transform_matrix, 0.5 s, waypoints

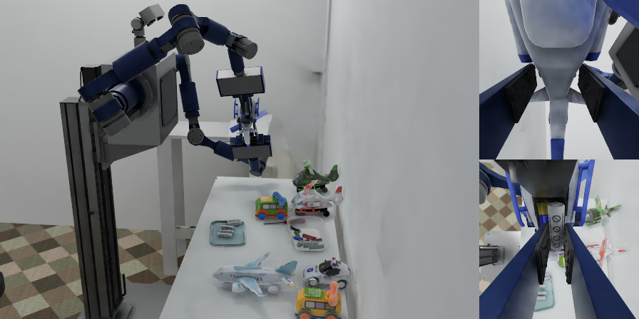R 353 66 386, 10 52 -85, 99 -1 11, 13. L 354 86 313, -7 -59 80, -99 -2 -10, 45. Camera 524 -1775 868, -10 93 -34, 99 11 0
right matrix: -0.054 0.994 0.100 0.353 0.855 -0.006 0.519 0.066 0.516 0.113 -0.849 0.386; gripper: 0.013
left matrix: -0.073 -0.995 -0.070 0.354 0.806 -0.018 -0.591 0.086 0.587 -0.100 0.804 0.313; gripper: 0.045

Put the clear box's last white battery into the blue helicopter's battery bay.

right matrix: -0.053 0.994 0.099 0.353 0.855 -0.006 0.518 0.076 0.515 0.112 -0.850 0.377; gripper: 0.000
left matrix: -0.069 -0.995 -0.071 0.354 0.807 -0.014 -0.591 0.086 0.587 -0.098 0.804 0.313; gripper: 0.000
